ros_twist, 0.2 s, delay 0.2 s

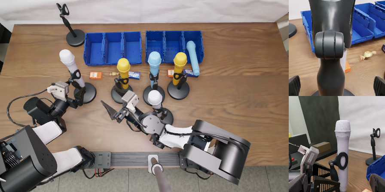R 230 126 240, 61 78 17, 79 -58 -19, 65. L 315 308 125, 89 -36 -27, -37 -93 2, 75. Camera 57 -4 791, 30 1 -95, 0 -100 -1

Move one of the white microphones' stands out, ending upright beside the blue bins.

right_twist: {linear: {x: 0.001, y: 0.000, z: -0.002}, angular: {x: -0.03, y: 0.01, z: 0.01}}
right_gripper: {position: 0.066}
left_twist: {linear: {x: 0.001, y: 0.001, z: 0.000}, angular: {x: 0.00, y: 0.02, z: 0.00}}
left_gripper: {position: 0.075}
